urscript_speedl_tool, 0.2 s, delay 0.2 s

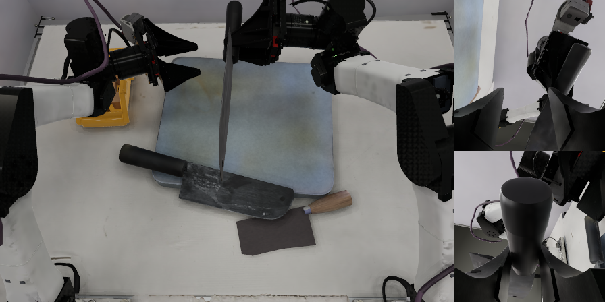R -3 478 434, -100 -9 1, -9 98 16, 31. L -85 548 466, 92 10 38, 2 -98 21, 58. Camera 736, -2 90 43, 100 3 0

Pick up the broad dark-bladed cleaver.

speedl(in_tool([0.000, 0.000, 0.000, 0.00, 0.00, 0.00]), a=5) # right
rq_move(255) # right
speedl(in_tool([0.003, 0.020, 0.032, -0.25, -0.17, 0.14]), a=5) # left
rq_move(97) # left
